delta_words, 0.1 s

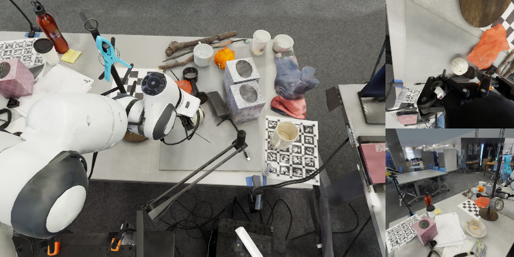R -25 876 500, 22 94 27, -39 -17 91, 87. Camera 997, 0 89 45, 100 0 0

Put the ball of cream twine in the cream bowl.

R right 8 down 8 away 18 tipnear 1 ccw 1 tipleft 1
